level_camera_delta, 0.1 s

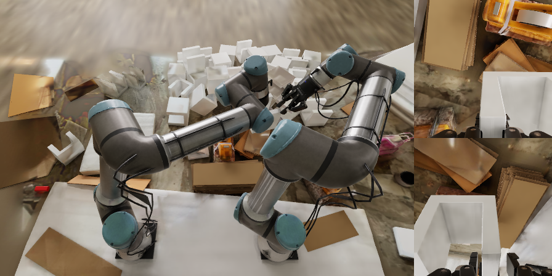R 339 723 667, -59 80 -15, 25 0 -97, 36. L 256 759 646, 29 95 8, -27 -1 96, 20. Camera 1129, 2 82 57, 100 -2 0

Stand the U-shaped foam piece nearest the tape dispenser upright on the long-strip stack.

R504496501500500500500 L500500500500500500480
